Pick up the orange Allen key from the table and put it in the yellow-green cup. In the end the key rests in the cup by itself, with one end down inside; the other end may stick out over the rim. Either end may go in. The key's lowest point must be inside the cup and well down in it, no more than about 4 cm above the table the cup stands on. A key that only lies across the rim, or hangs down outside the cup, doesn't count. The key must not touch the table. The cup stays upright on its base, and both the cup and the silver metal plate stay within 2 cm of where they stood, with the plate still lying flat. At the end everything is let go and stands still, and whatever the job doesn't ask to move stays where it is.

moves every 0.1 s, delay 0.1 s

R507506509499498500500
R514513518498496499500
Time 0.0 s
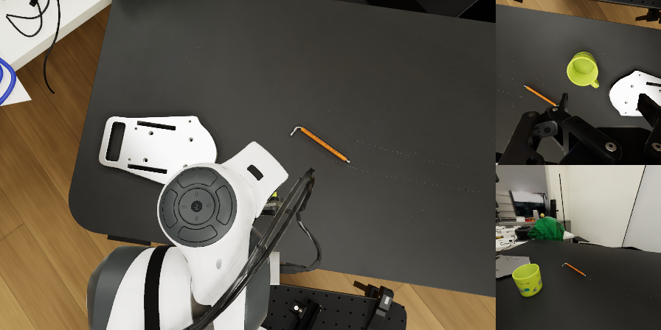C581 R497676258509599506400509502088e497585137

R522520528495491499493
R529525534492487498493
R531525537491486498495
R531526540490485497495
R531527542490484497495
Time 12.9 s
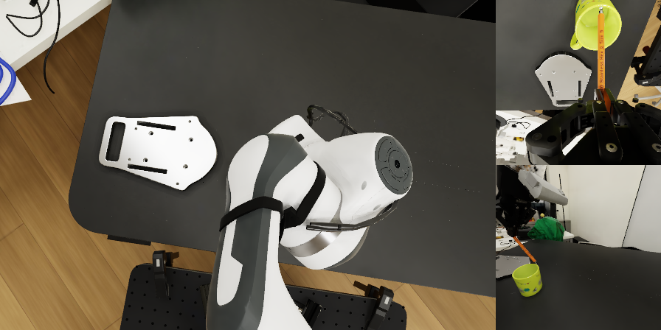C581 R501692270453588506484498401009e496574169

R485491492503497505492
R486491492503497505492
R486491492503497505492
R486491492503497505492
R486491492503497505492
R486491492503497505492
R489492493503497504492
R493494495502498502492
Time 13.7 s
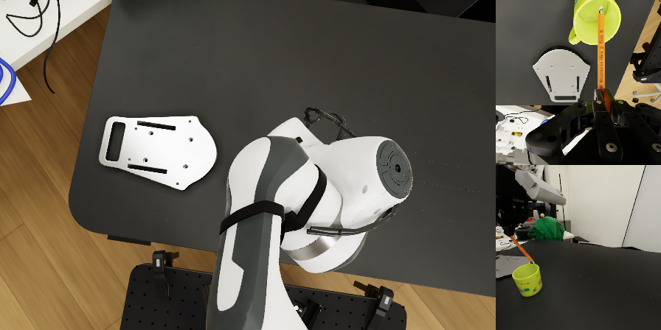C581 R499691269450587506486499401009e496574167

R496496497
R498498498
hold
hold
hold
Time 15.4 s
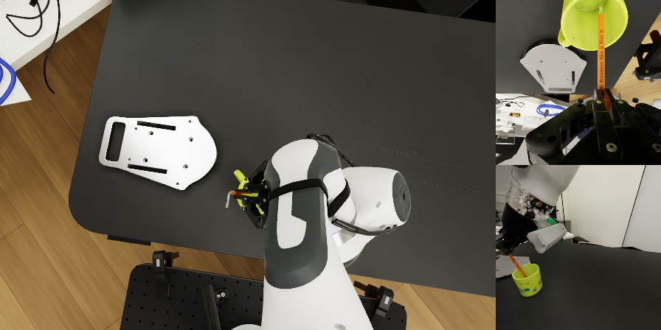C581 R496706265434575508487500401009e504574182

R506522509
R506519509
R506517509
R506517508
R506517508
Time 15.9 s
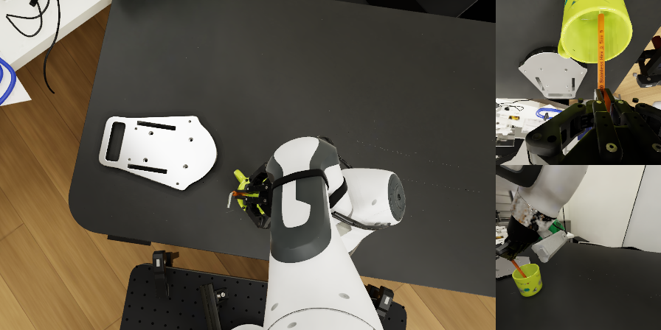C581 R496712266434575508487500401009e506574188

R506517507
R506517508
R505514508
R505511508
R504509507
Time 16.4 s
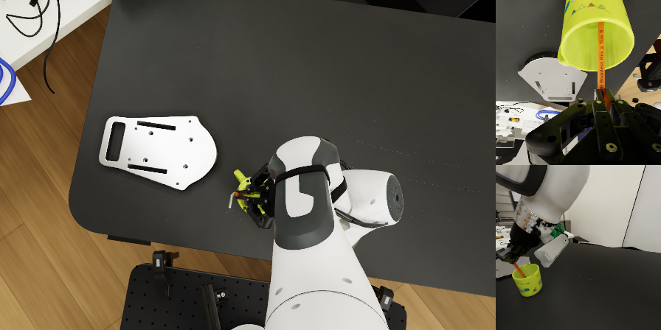C581 R497715266434575508487500401009e507575192

R504508507
R504507507
R504507507
R504507507
R504507507
R504507507
R504507506
R502505504
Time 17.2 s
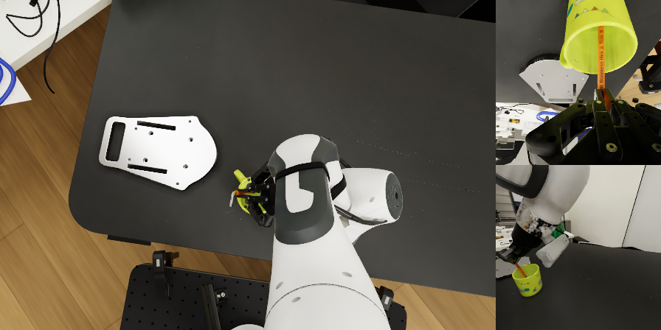C581 R497716267435575508487500401009e507575193

R501503502
R501501501
hold
hold
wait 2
R500500500500500500532
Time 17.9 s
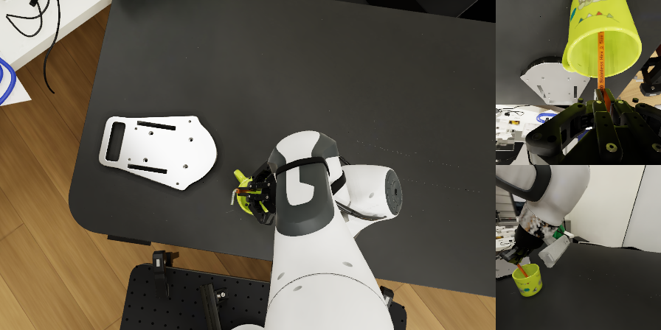C581 R498717268435575508488500401009e508575195

R500500500500500500532
R500500500500500500531
R500500500500500500522
R500500500500500500513
hold
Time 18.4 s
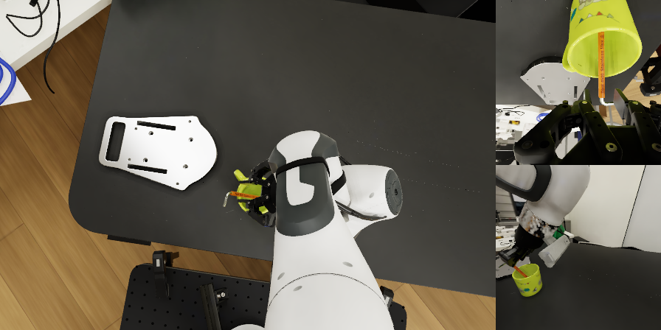C581 R498717268435576508488500401038e508575195

hold
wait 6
R505489499500500500508
R511478498500500500508
R517458497500500500519
R521441494500500500513
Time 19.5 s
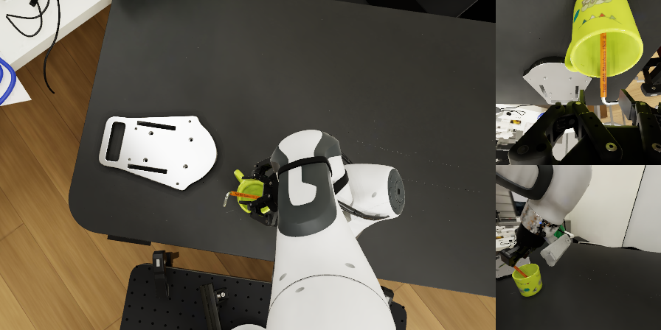C581 R499716269435576508488501401050e507575193

R521435492499501500519
R518436490499501500511
R511455488498501500509
R506473488
R502488488496500499500
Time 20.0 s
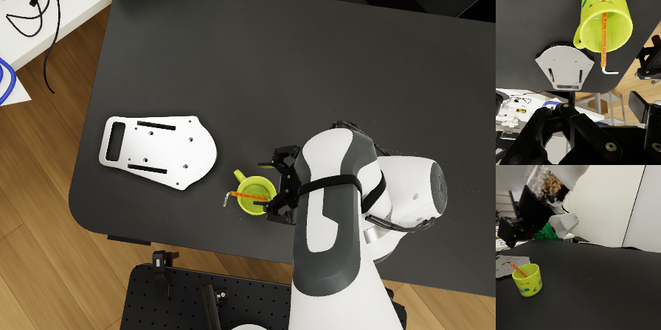C581 R506697270435575511487503401071e505574180

R501496488496500500500
R501498488496500500500
R501498489496500500500
R501498489496500500500
R501498489496500500500
R501498489496500500500
R501498489496500500500
R501498490497500499500
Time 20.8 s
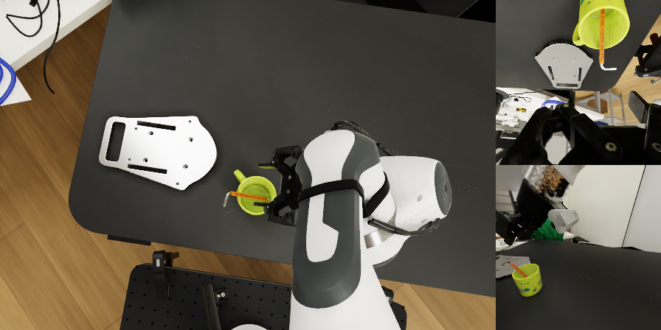C581 R506696269435575510488502401071e504573178

R501497493
R500497496
R499498497
R498498497
R498499497
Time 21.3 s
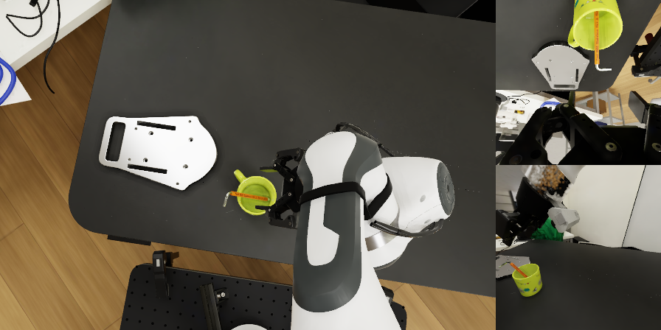C581 R506695267435575508487500401071e504573178

R498499497
R498499498
R498499498
R498499498
R498499498
R498499498
R498499497
R499499498
R499499498
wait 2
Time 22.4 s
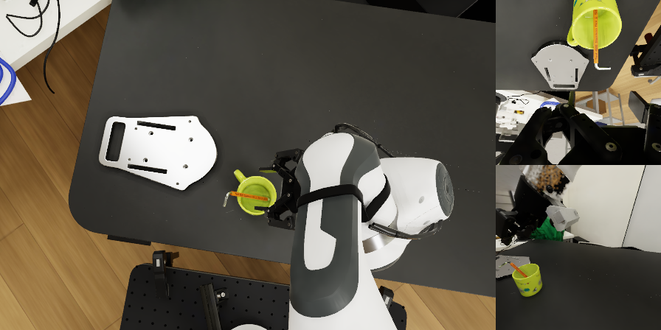C581 R506695267435576508487500401071e503573177

done
